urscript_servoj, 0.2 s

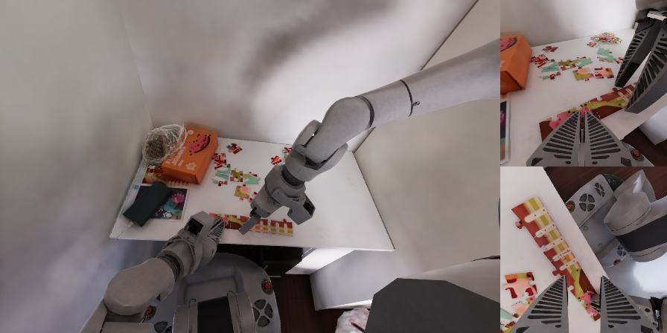R joints 66 -57 -149 -137 -68 34 21, 279 -118 50, -1 28 -96, -72 66 20, 58. L joints 102 -1 22 -141 40 35 -35, 302 -35 18, 59 -50 -64, -65 -76 0, 5. Base. Head -14 52. Camera 53 9 625, 59 -23 -77, -19 -97 15
servoj([1.1539, -1.0000, -2.6052, -2.3886, -1.1925, 0.5952, 0.3636]) # right
rq_move(131) # right
servoj([1.7883, -0.0192, 0.3805, -2.4616, 0.6898, 0.6114, -0.6094]) # left
rq_move(244) # left
set_base([0.000, 0.000, 0.0000])
set_head([-0.2421, 0.9055])

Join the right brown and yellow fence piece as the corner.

servoj([1.1357, -0.9766, -2.5851, -2.3488, -0.9980, 0.4663, 0.4340]) # right
rq_move(132) # right
rq_move(242) # left
set_base([0.000, 0.000, 0.0002])
set_head([-0.2421, 0.9027])
